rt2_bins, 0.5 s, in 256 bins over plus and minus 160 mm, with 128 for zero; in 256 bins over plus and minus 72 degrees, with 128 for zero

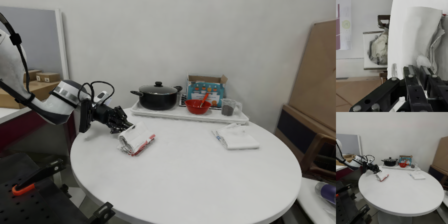R 513 164 65, 20 -96 -22, -7 21 -98, 9. Camera 58 -349 387, 76 56 -34, 61 -79 6

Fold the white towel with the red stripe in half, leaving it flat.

0 124 150 119 130 129 128 255
